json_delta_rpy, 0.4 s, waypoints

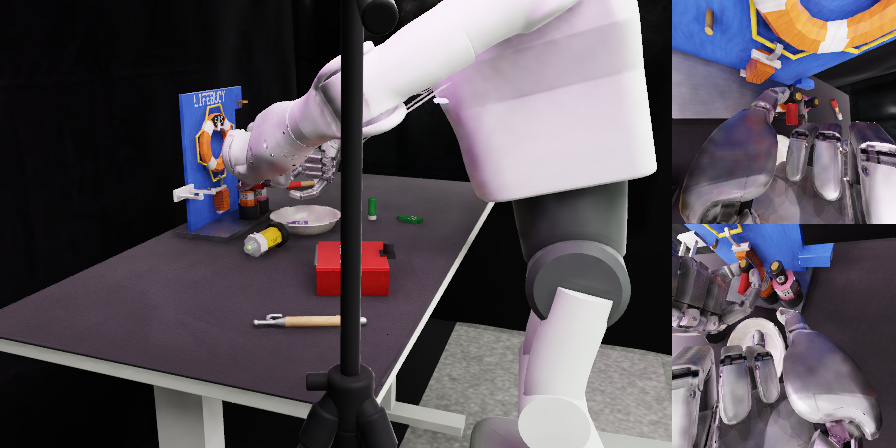R 500 -69 78, 72 57 -40, 68 -70 23, 39, tips -54 -71 197, -49 -119 197, -28 -78 95, -8 -81 90, 11 -88 80. L 574 -19 88, 85 -41 -33, -41 -91 8, 16, tips -46 86 188, -46 113 189, -28 84 91, -7 86 85, 10 93 75. Camera -27 1183 391, 30 -91 -28, -95 -31 0

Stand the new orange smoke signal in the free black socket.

{"right": {"position": {"x": -0.2, "y": 0.0, "z": 0.1}, "rotation": {"roll": 0.1, "pitch": -0.1, "yaw": -0.1}, "grip": 0.44, "thumb": {"thumb_x": 0.0, "thumb_y": -0.1, "thumb_z": 0.0}, "index": {"index_x": 0.4, "index_y": 1.1, "index_z": -0.2}}, "left": {"position": {"x": 0.0, "y": 0.0, "z": -4.0}, "rotation": {"roll": 0.3, "pitch": 0.7, "yaw": -0.3}, "grip": 0.00, "thumb": {"thumb_x": 0.0, "thumb_y": -0.1, "thumb_z": 0.0}, "middle": {"middle_x": 0.0, "middle_y": 0.0, "middle_z": 0.1}}}
